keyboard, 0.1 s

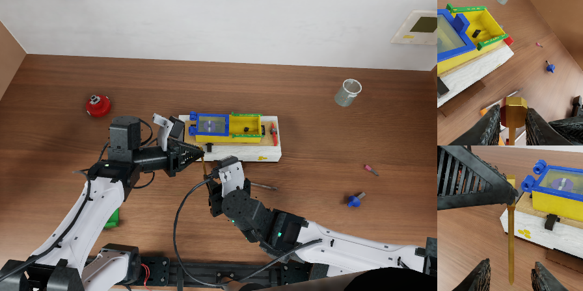R 2 656 244, -49 41 77, 87 17 47, 29. L -41 638 304, 88 36 31, 47 -60 -65, 18. Camera 836, 2 89 45, 100 -2 0

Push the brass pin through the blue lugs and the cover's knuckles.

L> f1 s1 x17
